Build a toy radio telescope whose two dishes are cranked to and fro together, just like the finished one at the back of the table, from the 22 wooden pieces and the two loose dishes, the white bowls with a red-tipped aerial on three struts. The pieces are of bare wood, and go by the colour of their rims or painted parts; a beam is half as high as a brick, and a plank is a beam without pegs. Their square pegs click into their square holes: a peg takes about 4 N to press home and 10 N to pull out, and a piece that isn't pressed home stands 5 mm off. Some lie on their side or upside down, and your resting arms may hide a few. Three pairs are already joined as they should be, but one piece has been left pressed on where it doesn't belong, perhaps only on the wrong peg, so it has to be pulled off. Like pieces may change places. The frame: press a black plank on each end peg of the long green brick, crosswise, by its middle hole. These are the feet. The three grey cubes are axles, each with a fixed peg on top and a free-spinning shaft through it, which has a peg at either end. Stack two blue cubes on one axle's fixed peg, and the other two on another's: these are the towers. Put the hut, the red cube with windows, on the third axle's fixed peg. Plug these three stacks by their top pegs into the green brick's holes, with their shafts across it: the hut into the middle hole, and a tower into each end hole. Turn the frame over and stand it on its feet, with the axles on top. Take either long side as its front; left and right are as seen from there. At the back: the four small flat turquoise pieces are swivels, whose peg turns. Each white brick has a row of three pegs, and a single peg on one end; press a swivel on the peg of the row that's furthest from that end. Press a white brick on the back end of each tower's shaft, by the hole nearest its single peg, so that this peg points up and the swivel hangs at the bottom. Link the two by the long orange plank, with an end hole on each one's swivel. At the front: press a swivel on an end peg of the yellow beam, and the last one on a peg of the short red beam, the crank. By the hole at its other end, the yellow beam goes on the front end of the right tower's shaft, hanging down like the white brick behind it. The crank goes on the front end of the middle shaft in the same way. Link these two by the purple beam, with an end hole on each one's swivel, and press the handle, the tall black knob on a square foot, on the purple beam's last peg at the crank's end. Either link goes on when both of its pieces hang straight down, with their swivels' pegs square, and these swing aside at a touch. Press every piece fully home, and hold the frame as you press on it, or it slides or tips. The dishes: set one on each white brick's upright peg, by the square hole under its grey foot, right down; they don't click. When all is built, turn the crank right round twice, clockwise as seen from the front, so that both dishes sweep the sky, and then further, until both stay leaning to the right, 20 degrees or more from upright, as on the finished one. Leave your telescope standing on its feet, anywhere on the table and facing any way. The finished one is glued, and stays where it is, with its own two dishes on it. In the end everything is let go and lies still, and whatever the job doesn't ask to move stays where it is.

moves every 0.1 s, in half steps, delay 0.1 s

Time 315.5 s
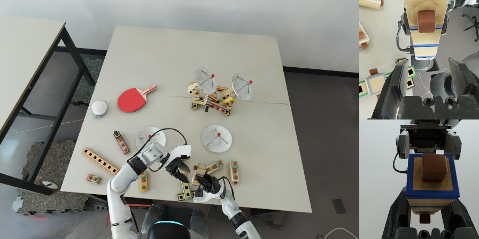C562 R522710302428447545487446417031e570720242 L516714299572553455489446417051e455682286

hold
hold
hold
L510508493
L519514489
L525516484498502500500
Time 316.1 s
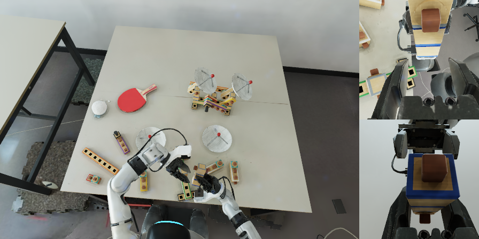C562 R522709302428447545487446417031e570720242 L517715299572554456489446416051e455682287

L521516487
L514512493
L510510495
L512508493
L513510491
